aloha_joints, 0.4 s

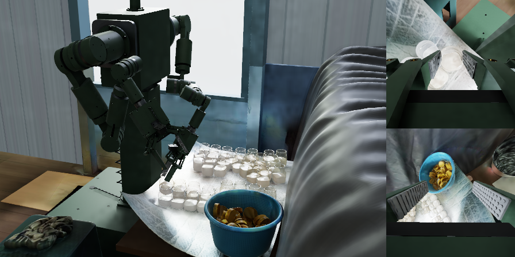R joints 111 -106 76 141 -23 -128 -145, 346 -419 323, 56 2 -83, -51 -78 -36, 85. L joints -99 -122 153 -64 -24 86 71, 170 -117 104, -38 -34 -86, -67 74 0, 44. Camera 860 -1675 931, -32 88 -34, 94 34 0
[-1.732, -2.133, 2.668, -1.112, -0.411, 1.509, 1.233, 0.52, 1.930, -1.856, 1.325, 2.452, -0.406, -2.238, -2.538, 1.00]

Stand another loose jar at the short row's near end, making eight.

[-1.721, -2.142, 2.648, -1.050, -0.395, 1.463, 1.270, 0.45, 1.930, -1.856, 1.325, 2.452, -0.406, -2.238, -2.538, 1.00]
